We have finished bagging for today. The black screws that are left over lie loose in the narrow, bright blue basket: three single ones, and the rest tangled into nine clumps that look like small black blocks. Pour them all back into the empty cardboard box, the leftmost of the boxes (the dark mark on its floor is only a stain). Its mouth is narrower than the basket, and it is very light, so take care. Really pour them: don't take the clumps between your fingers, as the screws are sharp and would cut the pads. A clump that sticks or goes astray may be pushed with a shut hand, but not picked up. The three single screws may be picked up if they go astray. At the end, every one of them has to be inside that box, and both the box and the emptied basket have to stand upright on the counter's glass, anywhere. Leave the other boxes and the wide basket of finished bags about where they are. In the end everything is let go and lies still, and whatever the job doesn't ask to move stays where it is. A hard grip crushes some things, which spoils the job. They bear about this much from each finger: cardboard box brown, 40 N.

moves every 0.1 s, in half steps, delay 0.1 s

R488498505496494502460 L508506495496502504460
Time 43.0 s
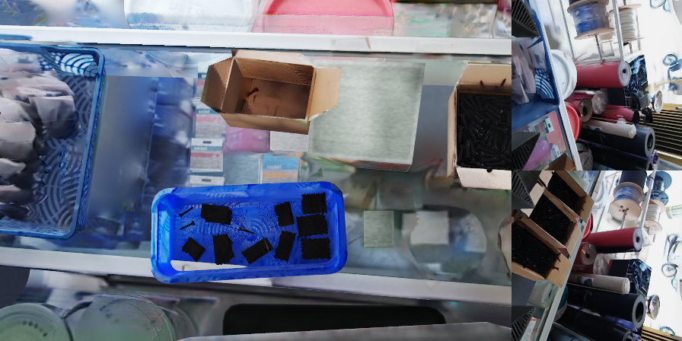C576 R611659276472558576594500535103e575638165 L391656308532557576592501461103e424653205

R479496512492488505460 L515510489492506507460
R481494514494488504460 L515508489494506506460e471490464
R481492514496490504460e542482501 L513510489494506506465e463486457
R477494514492488507460e548478502 L515516483489508509480
R483500507492490503464 L515512489492506507489
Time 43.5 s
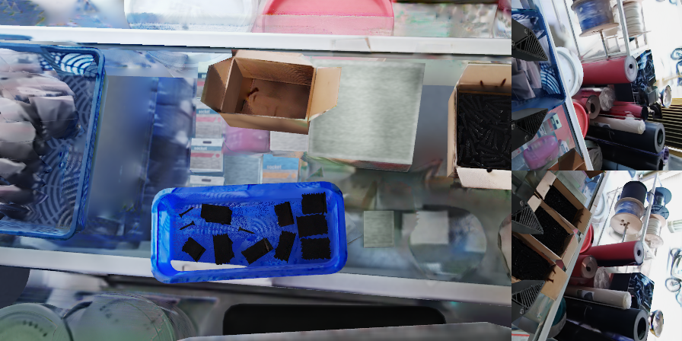C576 R605658279462561570590507543042e583636167 L394659305532562571590503457050e420651199

R479498510494490502478 L515510489494506506500
R473498510494488502490 L517512487493506509500e467480462
R471496510496488500500 L519512484493508509500e459476459
R471498510496488500500 L516516479491510511500
R471498510494490502500 L515516483491508509500
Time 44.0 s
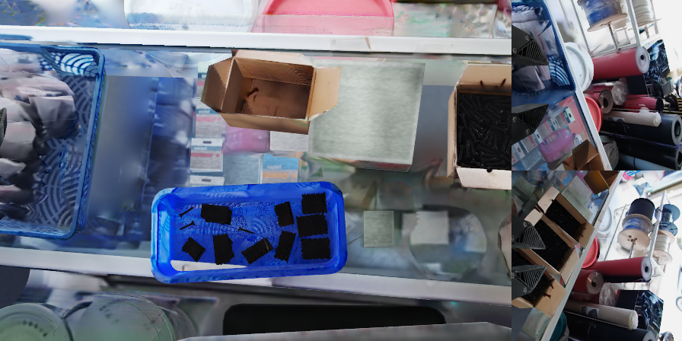C576 R599658281455563563586511551020e590634169 L398661302532568566587506452047e415648193

R471498510496490500500 L515514485492508507500
R471498508496490500500 L517514485494508506500
R470500506496490500500 L517514485494508506500
R469500508496488498500 L519514484493508509500e478482478
R471500508496490498500 L515512485493508509500e476482480
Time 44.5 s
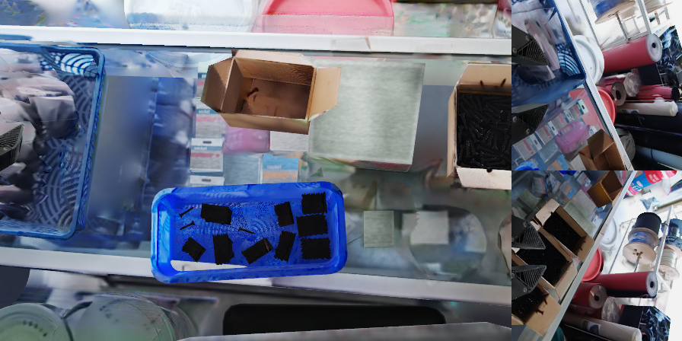C576 R592658283450566556581513557019e594633172 L402665299531573560584509446047e412645189

R470500506496490498500 L515514483494510506500
R470502506498492498500 L515514483494510506500
R470502506498492498500 L517514481494508506500
R470502506496492498500 L517514483494510506500
R474500506498492498500 L515514483494508504500
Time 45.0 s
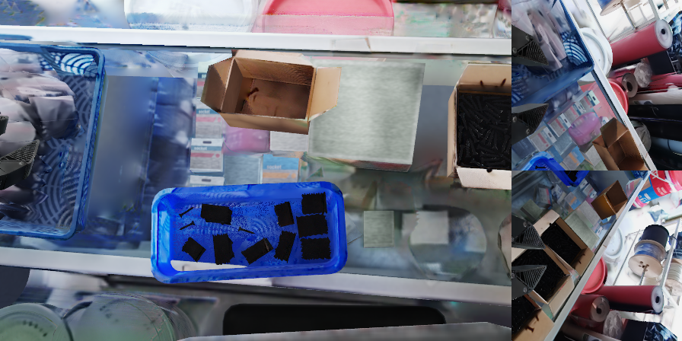C576 R585659284447568550577515562019e598632175 L406668295532578554579510439047e409642185

R472502506498492496500 L515514483494508506500
R472504506498492496500 L515514483494510506500
R468502506498490496500 L515516483494510504500
R470504504498492496500 L515516483496510504500
R472502504498492498500 L515514483496510506500
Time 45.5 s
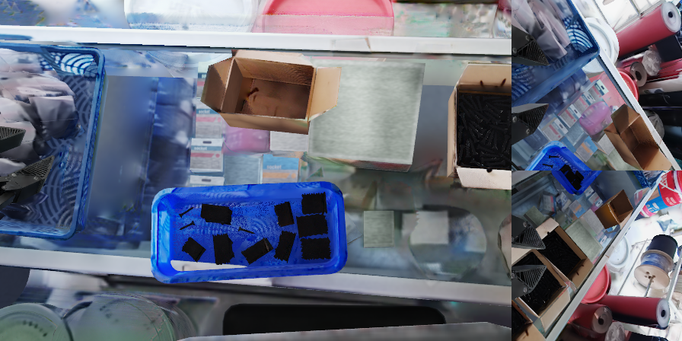C576 R578659285445571545573514567019e601631178 L409672291532581549573511433047e408640182

R472504504498492498500 L513514483496510506500
R472504506500492496500 L513514483496510504500
R470504504500492496500 L513516481494510504500
R470504504498492496500 L515516481494510504500
R472502504498494496500 L515514483496510504500
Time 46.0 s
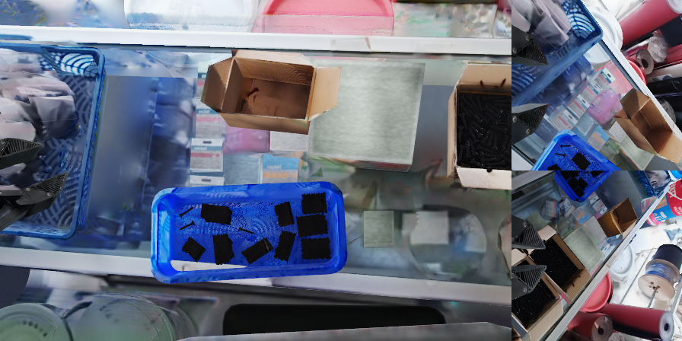C576 R571661286444573540569514571019e604630182 L412675287532584543567512426047e407638179

R474502504500494496500 L513514483496510504500
R472504504500492496500 L511516483496510504500
R470506502498492496500 L513516483496512504500
R470506504498492494500 L513518483496512502500
R472504504500494494500 L509518483496510502500
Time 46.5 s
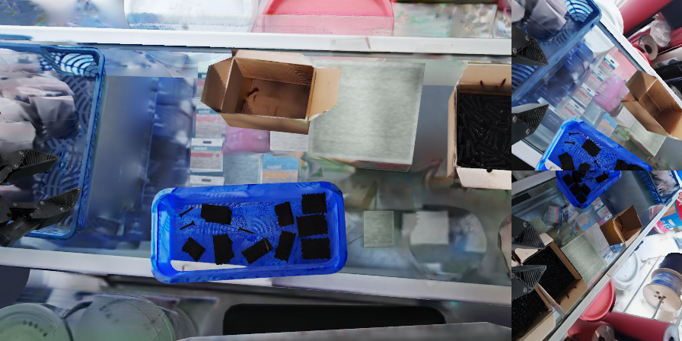C576 R564662286444575535565514575019e607630187 L416679283534586538559512420047e405636176

R472504504500494496500 L509518483496510502500
R472504502498492496500 L511516483496510502500
R472504502500492496500 L511518483496510502500
R470504502500492496500 L511518483496510502500
R472506502498494496500e514492527 L509516485496510502500
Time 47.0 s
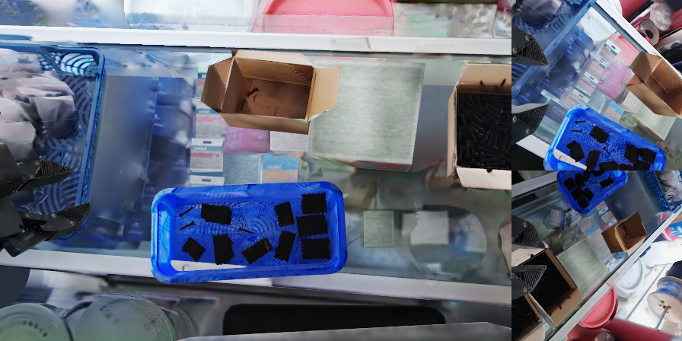C576 R557664287445578531561512578019e609629192 L419682279535588532551511415047e404634175

R472504504500492494500 L509516485496510502500
R474504504500492494500 L509518485496512500500
R470506502500492496500 L509520483496512500500
R470506502500492496500 L509518483496512500500
R478504500500494496500 L507514487498510500500
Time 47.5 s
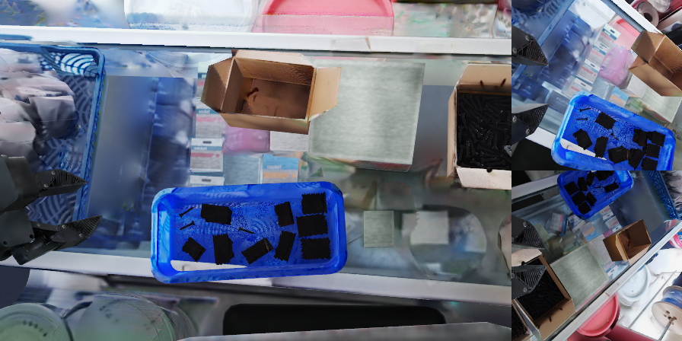C576 R550666287447580526557511581019e611628199 L421686276538589527542509410047e403633174

R478502502500494496500 L507516487498510500500
R474506502500494496500 L509518485496512500500
R470506502500494496500 L509520485496512500500
R470506502500494494500 L509520485496514500500
R482502503500494496500 L505514490498508500500
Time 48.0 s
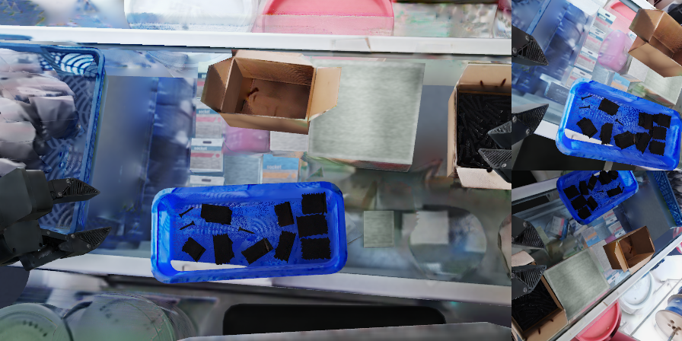C576 R544668287449583523554510584019e611629206 L423690273540589521532508406047e401631174

R482502503500494496500 L505512492498508498500
R478506502500494496500 L509516489496512498500
R474506502500494496500 L507518489496512498500
R478506502500494496500 L507514491498512498500
R486502503e506492520 L504510496498506500500
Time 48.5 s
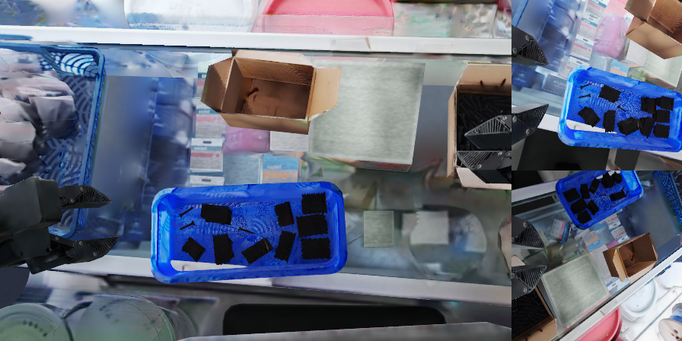C576 R538669287450584520550509586019e611629213 L425693271543589515523505403047e399630175

R490502503500498498500 L504508496498506500500
R492502505502498496500 L504508496498508498500
R486504503500496496500 L504510496498508498500
R484504501 L504510496498508498500
R486502503500498498500 L504508496498506498500
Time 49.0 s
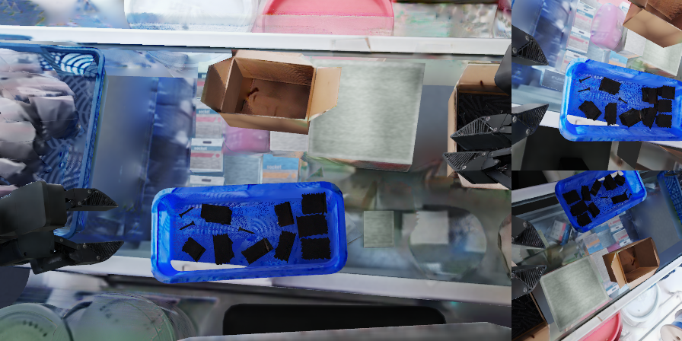C576 R535670287452586518548508587019e611628218 L427695270545588511517504402047e397630177

R486502501500496498500 L502508498498506498500
R488502503 L504508498498508498500
R490504503 L504508498498506500500
R492502503500498498500 L504508498498506500500
R492502503e503492516 L502506498498506498500
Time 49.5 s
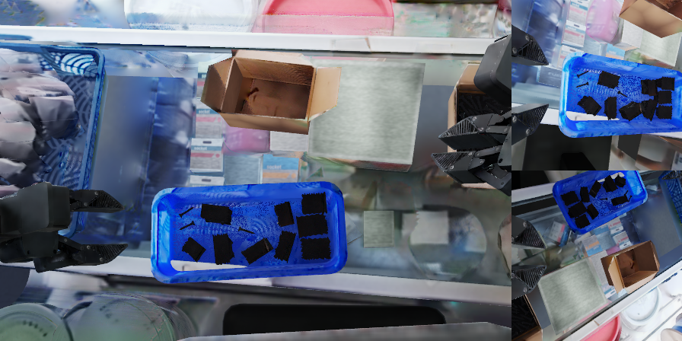C576 R533671287452586517546508588019e610629221 L428697269547588508512502401047e395630179

R492502503 L500506498
R496502506502498498500 L500506500500504498500
R494502502 L504506500500506498500
R494502502 L502506500
R494502502500498498500 L502504500498504500500
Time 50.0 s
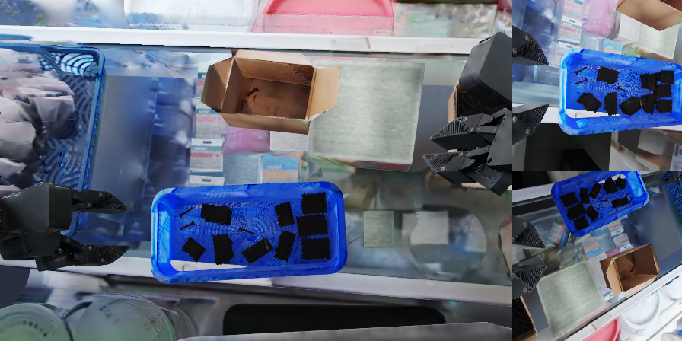C576 R531672287453587516545508589019e610628225 L428699269549587505508502400047e394630181

R492502501e506486520 L502504498
R492502503500498498500e508484521 L502504500500504498500
R501500510 L502506498500506498500e487494509
R496500504 L500506500e487492511
hold
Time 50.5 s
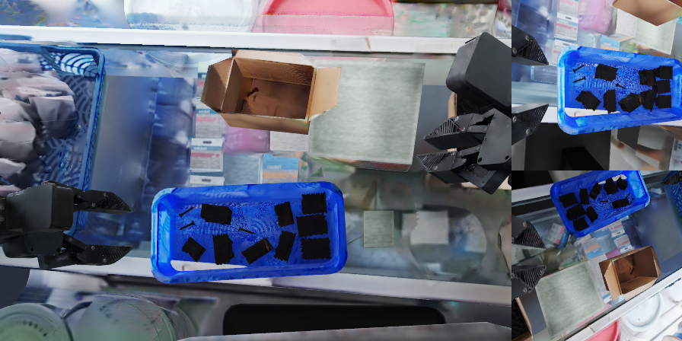C576 R529673287454587515544508590019e610626227 L429699269549587503505501400047e393630182

Re503492508
Re505492508
R506498506
hold
hold
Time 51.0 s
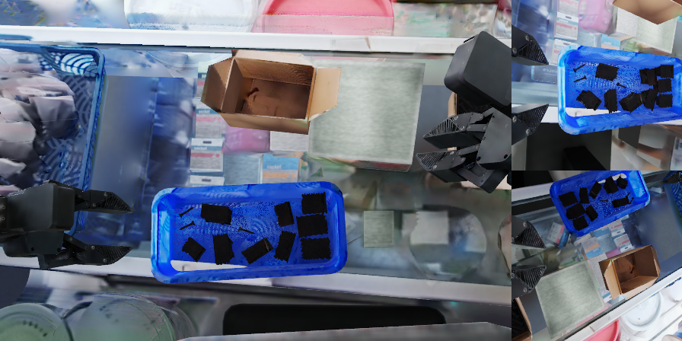C576 R529673288454587515544507590019e611625228 L429700269549587503504501400047e392629182

hold
hold
hold
R488506503500496500500 L502508498
R478512504498490500500 L506518498
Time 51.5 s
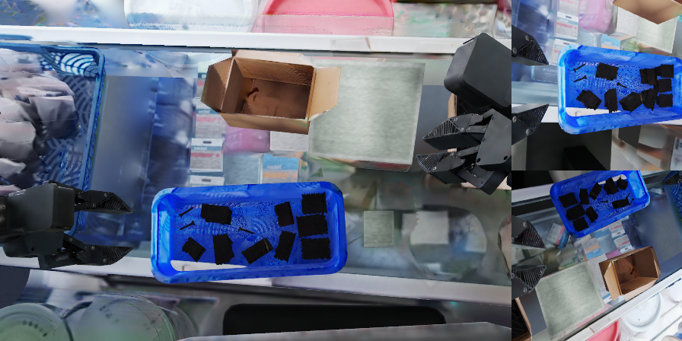C576 R528673288453587515543508590019e611625229 L429700269549587503504501400047e393629182

R474514502496488500500 L510524497
R476514502498490500500 L512522497
R476512502498490502500 L510518499
R472512498496490502500e498486526 L512518499
R474514500496490500500e496486530 L514518501
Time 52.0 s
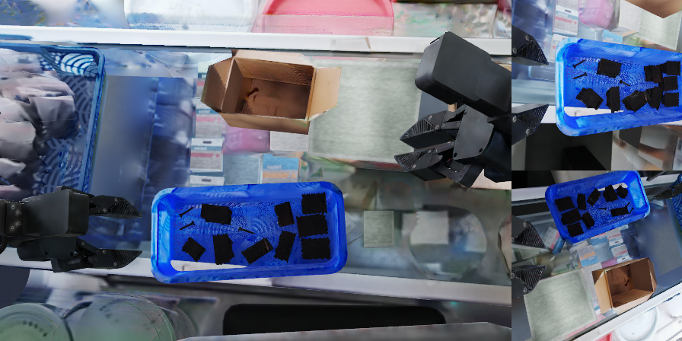C576 R521676288451587508534511594019e609623234 L431706268549587503504501400047e393630183

R478514504498490498500 L518518499
R474514502498490500500 L518516499
R470510498498492500500 L516516499
R472512498496492500500 L516512501
R470512496496490500500e488490531 L520506502
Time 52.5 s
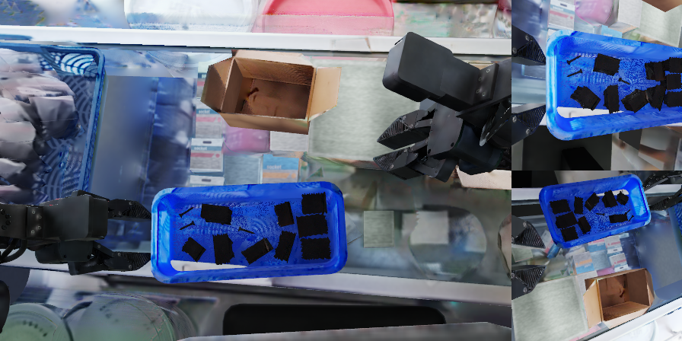C576 R515679289451587502527512596019e607622241 L435710267549587502504500400047e395632183

R472514498498490498500e488488531 L522502504
R474512502498490498500 L524502504
R474510498498492500500 L524502504
R474510496498492498500 L526498504
R471512494496492498500 L526496504
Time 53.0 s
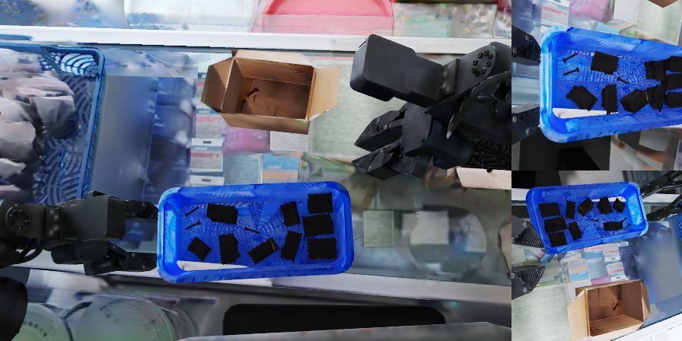C576 R509682289452588497520514597019e603621247 L439712267549587502505500400047e397633183

R470514496496490498500 L528496504
R470514496498490496500 L528496504
R476510496498494498500 L524496504
R477510494498494498500 L522496504
R476514496498492496500e478488530 L524496504
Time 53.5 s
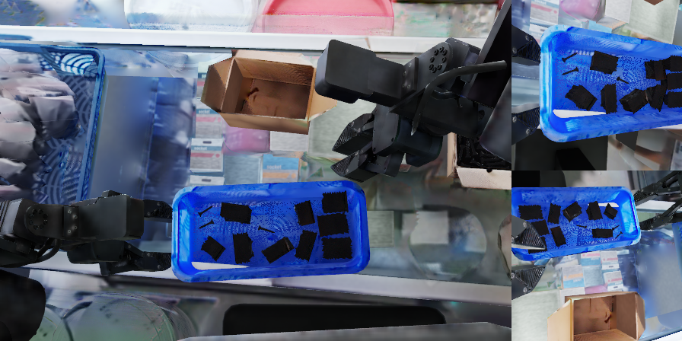C576 R503685288454588493514516598019e597621253 L444712267549587502505500400047e398635183

R471514492496490494500e473486536 L529494506
R476514500498492494500 L529494506
R484508497498494496500 L520496504
R484510495498494496500 L518496503
R480514496498492494500 L520496504
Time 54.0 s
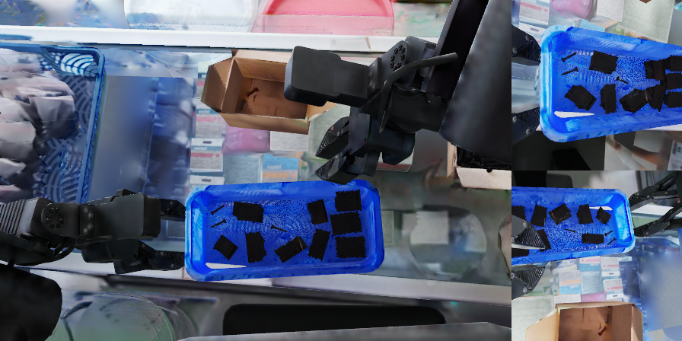C576 R498688288458590488509517598019e591619259 L449712267549587502505500400047e400636184

R475516492498492494500 L524496504
R480514496498494494500 L522494504
R488508495498496496500e481488520 L516494503
R490510495498496494500e482484522 L514496503
R490512501499494492500 L514496503
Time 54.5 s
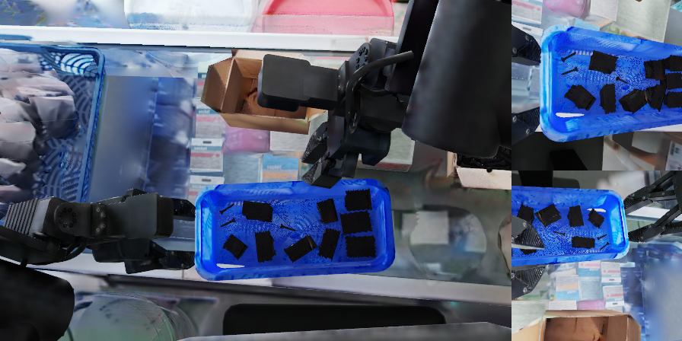C576 R494691287463591484505519598019e585618264 L452712268549587502505500400047e401637184

R486512497500494494500 L514496505
R488510495498494494500 L514496505
R490510495498496494500 L512496503
R492508499 L512494503
R494508496500496496500 L512496503
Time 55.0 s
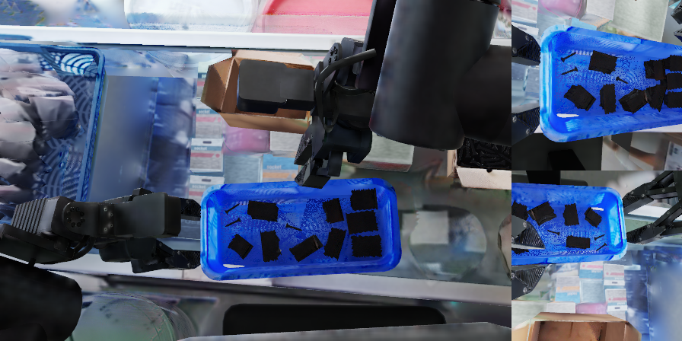C576 R491693286467593482502520598019e580616268 L454712268549587502505500400047e402638185

R496510496498496494500e483486515 L512496503
R494510494498496494500 L512496503
R496508502502496496500 L510494503
R496508498500496496500 L510494503
R496506496 L510496503
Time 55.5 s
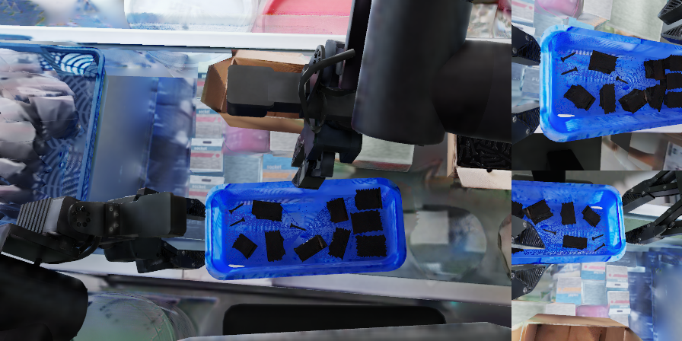C576 R491696286472594480500521598019e577614270 L456712268549587502505500400047e403639185

R496506496500498496500 L510496503
R498508496500498494500e485486513 L510496503
R496508496498496494500e483482515 L510496503
R498506502 L510496503
R498508500500496496500 L512496503
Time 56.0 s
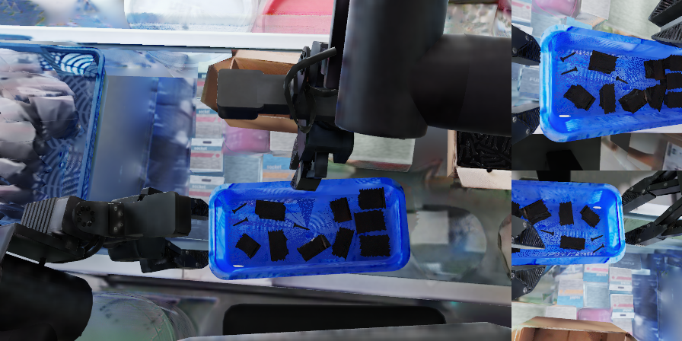C576 R490697286475594479499522598019e573612272 L457712268549587502505500400047e403639185

R498510496500496494500 L512494503
R498508496500496494500 L512494503
R500506496 L510496503
R500504498 L508496501
Re494490506 L506496502
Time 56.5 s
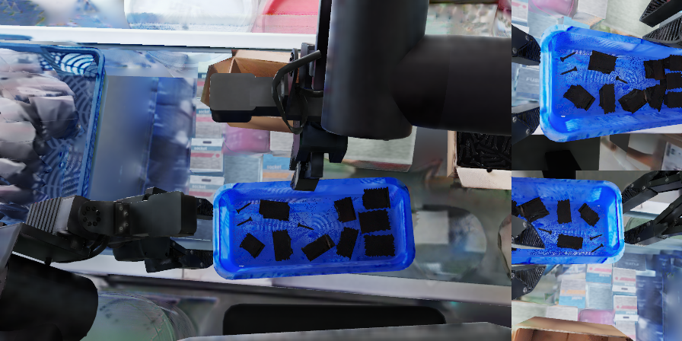C576 R490699286479595478498522597019e571611273 L459712268549587502504500400047e404640185

Re494490506 L504496502
L504496502
L504496502
R498502496 L504496502
hold
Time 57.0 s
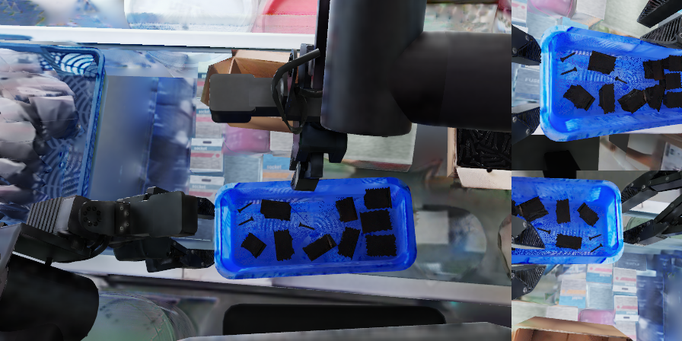C576 R490699286479595478498522597019e571611274 L459711268549587503504501400047e404640185

hold
hold
hold
hold
hold
L488472531500500500478
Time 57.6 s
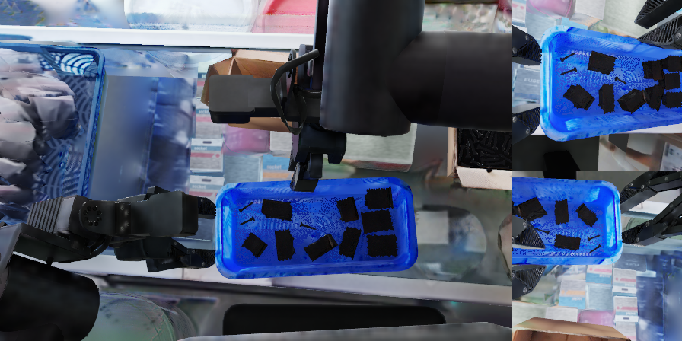C576 R490699286479595478498522597019e570610274 L459711268549587503504501400047e404640188

L477444560500500500478
L489434591504506494484
L508440598503510486494
L508460576501508490500
L504476548502504496500
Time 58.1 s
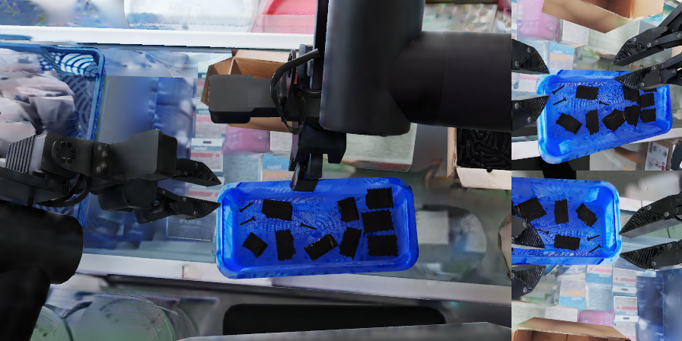C576 R490699286479595478498522597019e570610274 L460698285556583499499499400025e403643201

L506484530502502496500
L506486526502502496500e482492531
L508488525500504496500e481490536
L500490526500504498500
L504486528500502496500
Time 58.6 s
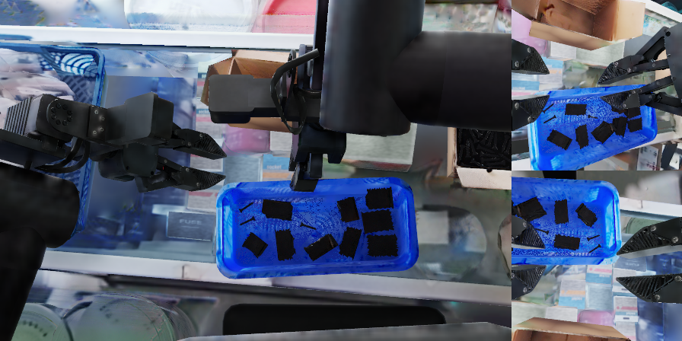C576 R490699286479595478498522597019e570610274 L463694291560580497496500400025e401643210

L504490520
L507490517500502496500e488492525
L512490519e486490529
L504490526500502498500
L508486525500504496500
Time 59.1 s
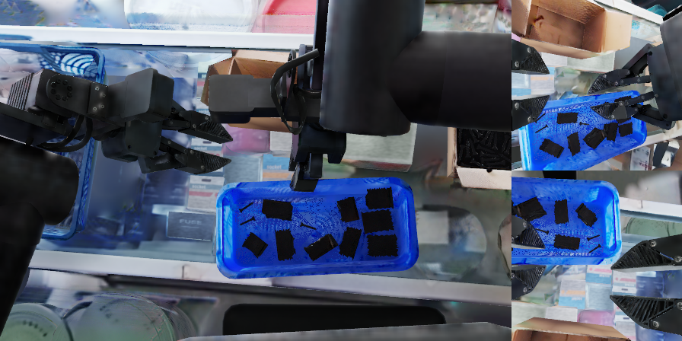C576 R490699286479595478498522597019e570610274 L466691296562578495493500400025e401642216

L510488523500504496500
L514486523502502496500
L512488523500502496500e492490529
L507490517e488486527
L499494518500502500500
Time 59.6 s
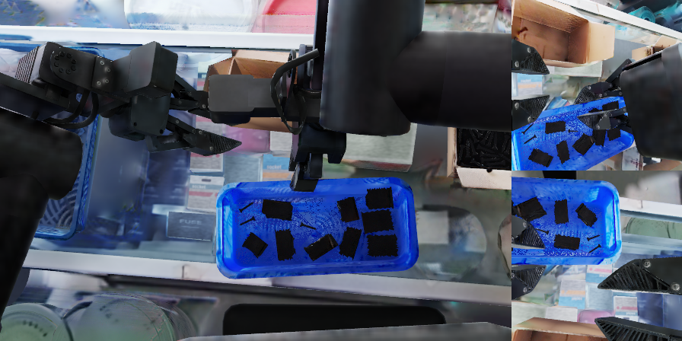C576 R490699286479595478498522597019e570610274 L469687300565576493490500400025e402642223

L503492516500502498500
L505492516500502496500
L507492515
L505496514e491490517
L505496512500500498500e489488517
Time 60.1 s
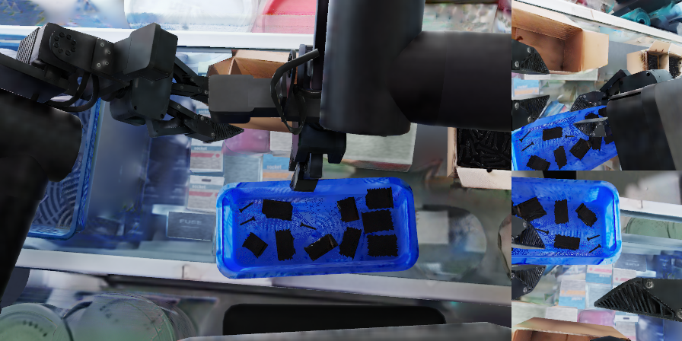C576 R490699286479595478498522597019e570610274 L472685304567573492488500401025e402641227

L497498510
L499496510500500498500
L501496510
L503498508
L503498508500502498500
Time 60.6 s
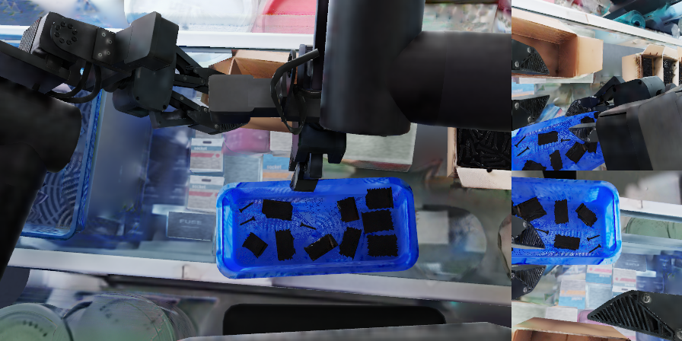C576 R490699286479595478498522597019e570610274 L473684306568573492488500401025e401639230

L503498508e491490515
L503498508e489488515
L495498508
L497498510500500500500
L499498510
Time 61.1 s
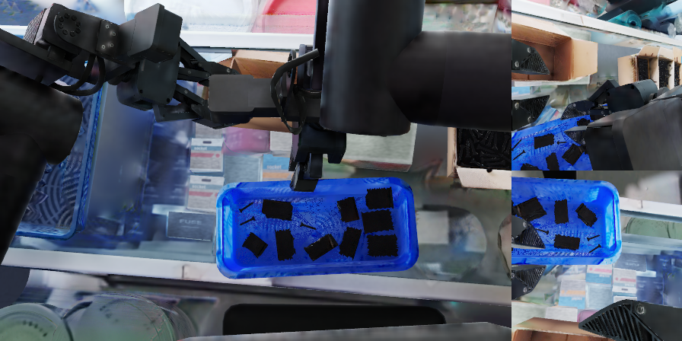C576 R490699286479595478498522597019e570610274 L474683307569572491486501401025e400638232

L503498508498500498500
L503498508
L500498506
hold
Le490492503
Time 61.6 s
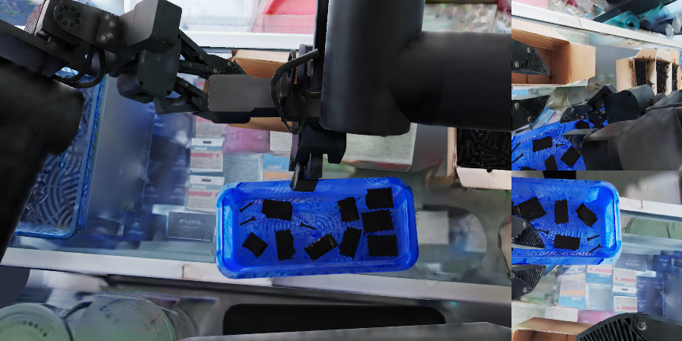C576 R490699286479595478498522597019e570610274 L474682309569571490486500401025e401638234

Le490492503
L492504501
L496502500
hold
hold
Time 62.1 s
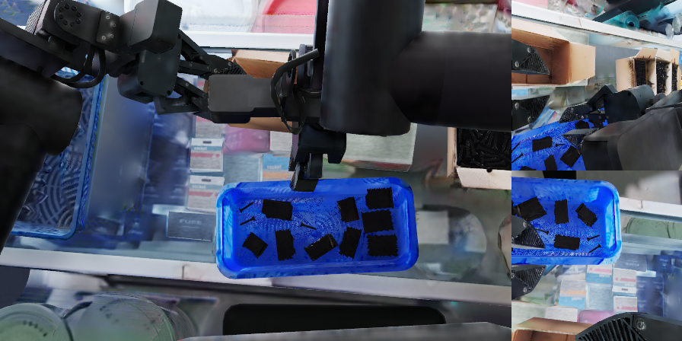C576 R490699286479595478498522597019e570610274 L474682309569571490486500401025e400637234

hold
hold
hold
R502506498 L500512500
R504514498 L500524500
R506520498 L502532500
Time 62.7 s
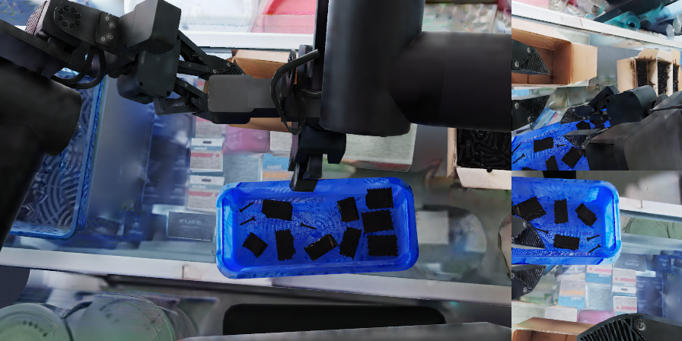C576 R489700286479595478498522597019e570611274 L474684309569571491486500401025e400637234

R508520497 L504530498
R506520498 L504526498
R506520498 L502524498
R506518498 L502524498
R504516498 L504522498
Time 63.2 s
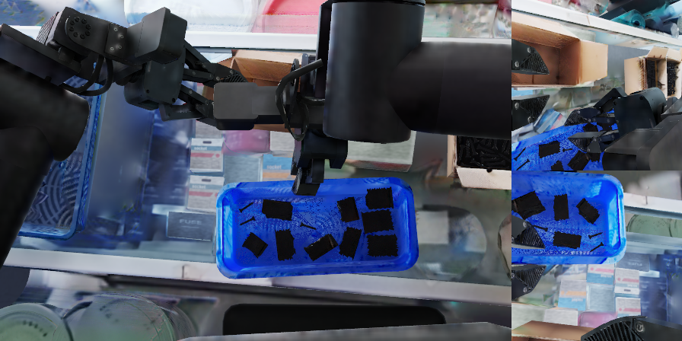C576 R490704285479595478498522597019e570612273 L474691309569571491486500401025e401638234

R504510498 L504516498
R504510498 L504514498
R502510498 L504514498
R502510498e498494502 L504516498
R502508496e498494504 L504514498
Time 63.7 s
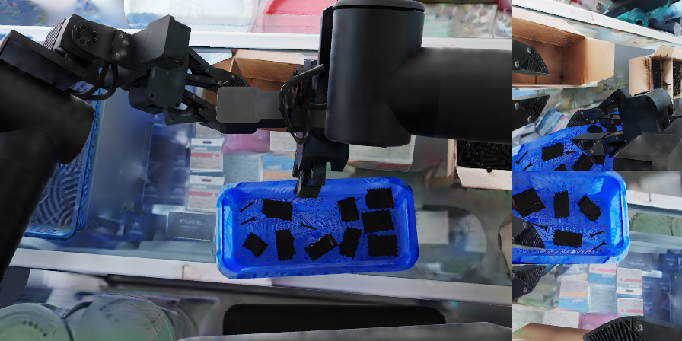C576 R490707284479595477498523597019e570613272 L474694309569571490486500401025e402639234

R502506502 L504514498
R502504500 L504508498
R502504498 L504508498
R500506498 L504510500
R502508498 L504510500
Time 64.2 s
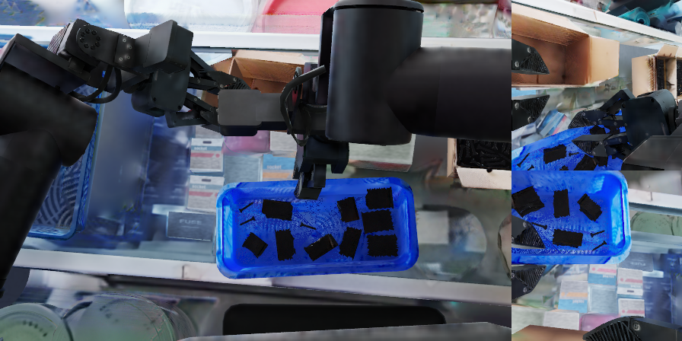C576 R490707284479595478498522597019e570613273 L474697309569571490486500401025e403639234

R502508498 L504508500
R502506498 L502506500
R502506498 L502508500
R500508498 L504508500
R500508498 L504508500
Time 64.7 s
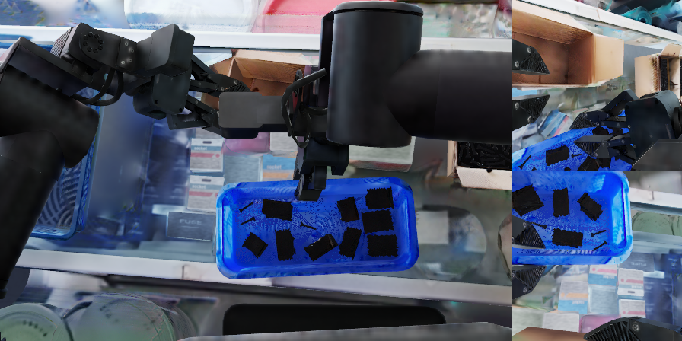C576 R490709284479595478498522597019e570613272 L474699309569571490487500401025e403640234

R500506498 L504506500
R502508498 L504506500
R502508498 L504508500
R502508496 L504508500
R500506498 L504506500
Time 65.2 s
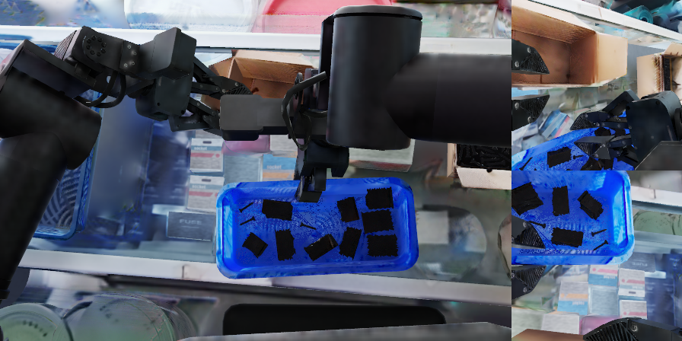C576 R490710284479595478498522597019e570614272 L474701309569571490486500401025e404640234

R500504498 L504502500
hold
hold
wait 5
R500500500500502500480
R500500500500502500480
